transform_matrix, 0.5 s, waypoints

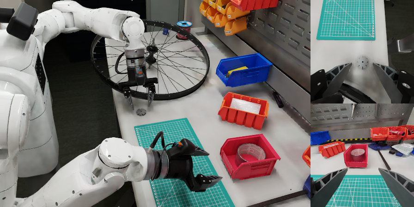R 480 -236 71, 93 6 -36, 4 -100 -5, 79. L 356 142 30, 0 -34 -94, -100 -1 0, 56. Camera 215 -670 653, 19 78 -60, 97 -24 0
right matrix: 0.358 0.044 0.933 0.480 -0.030 -0.998 0.059 -0.236 0.933 -0.049 -0.356 0.071; gripper: 0.079
left matrix: 0.009 -1.000 0.001 0.356 -0.939 -0.008 -0.345 0.142 0.345 0.002 -0.939 0.030; gripper: 0.056

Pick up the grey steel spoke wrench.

right matrix: 0.496 0.223 0.839 0.471 -0.109 -0.943 0.316 -0.213 0.861 -0.248 -0.443 0.104; gripper: 0.064
left matrix: 0.007 -1.000 0.001 0.356 -0.940 -0.007 -0.340 0.137 0.340 0.002 -0.941 0.016; gripper: 0.013
